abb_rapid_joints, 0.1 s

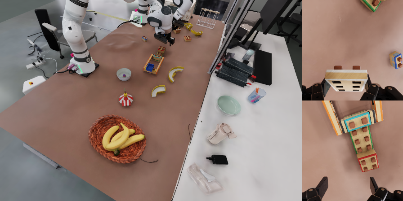R joints 47 29 -9 -102 40 140 112, 524 -27 160, -2 41 -91, -98 17 10, 80. L joints -50 23 25 -113 -23 109 40, 431 265 121, -43 -5 -90, -69 -63 36, 64. Camera 851 -1151 851, -20 55 -81, 90 43 7
T_ROB_R: MoveAbsJ [46.6,28.6,-9.3,-101.7,40.3,139.8,111.9], vmax, fine, tool0;
T_ROB_R: g_MoveTo 80.1;
T_ROB_L: MoveAbsJ [-50.1,23.1,25.0,-113.3,-22.7,109.5,39.5], vmax, fine, tool0;
T_ROB_L: g_MoveTo 64.3;

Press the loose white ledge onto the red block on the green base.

T_ROB_R: MoveAbsJ [45.9,27.3,-6.4,-103.9,45.1,142.7,107.5], vmax, fine, tool0;
T_ROB_R: g_MoveTo 79.3;
T_ROB_L: MoveAbsJ [-49.7,20.4,23.8,-116.0,-26.1,113.2,43.7], vmax, fine, tool0;
T_ROB_L: g_MoveTo 24.1;
